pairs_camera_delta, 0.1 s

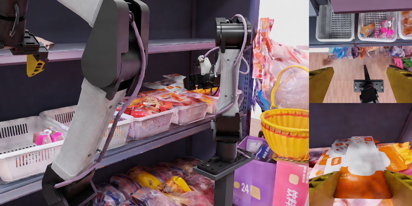R 164 -90 1283, -54 -1 84, 83 -17 53, 75. L -311 -63 631, -34 76 56, 74 -15 65, 94. Camera 412, 0 -97 -25

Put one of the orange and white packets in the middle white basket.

R: position x=+0 y=-5 z=-1 rotation rx=+1.1 ry=-0.2 rz=-0.3 grip=-2
